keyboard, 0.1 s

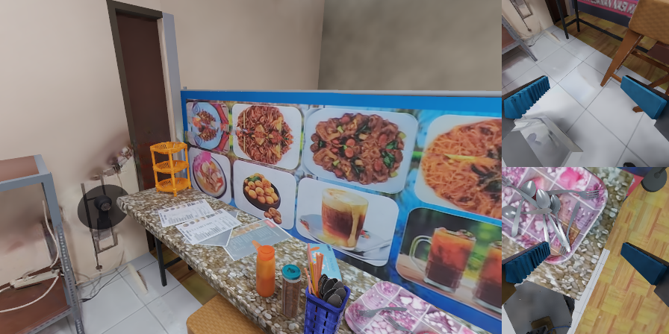R 611 567 271, 12 94 33, 93 1 -36, 92. L -421 880 445, -1 66 75, 100 3 -1, 91. Base. Head 0 19. Camera 722, 0 32 95, 100 1 0

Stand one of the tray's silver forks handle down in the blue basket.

R> x1 B 5 1 0.4
